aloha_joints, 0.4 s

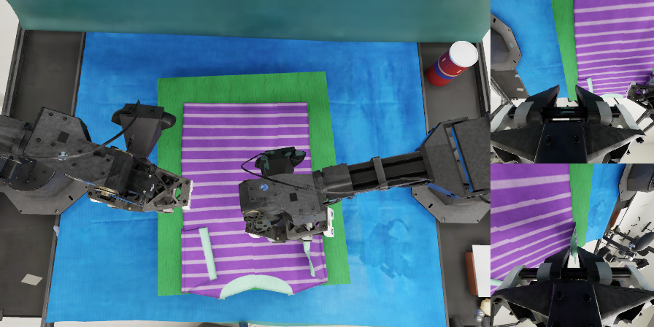R joints 11 30 -17 18 107 104, -137 -96 151, -20 -53 -83, 2 -84 54, 11. L joints -15 -10 19 -1 81 -101, -82 182 211, -2 1 -100, -6 -100 -1, 30. Camera -157 33 816, 23 -2 -97, 2 -100 2
[-0.258, -0.180, 0.336, -0.020, 1.419, -1.769, 0.54, 0.195, 0.521, -0.302, 0.318, 1.865, 1.813, 0.20]

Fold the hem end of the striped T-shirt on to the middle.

[-0.256, -0.196, 0.368, -0.003, 1.395, -1.758, 0.56, 0.181, 0.549, -0.333, 0.324, 1.879, 1.829, 0.55]
